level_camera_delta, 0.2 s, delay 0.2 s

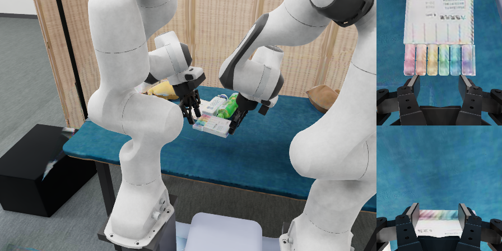R 170 624 922, -25 96 13, -46 0 -89, 50. L 24 625 990, 33 93 -16, -44 1 -90, 50. Camera 753, 0 56 83, 100 0 0

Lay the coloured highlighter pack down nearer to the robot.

R513523456501499501499 L532524447499501499499
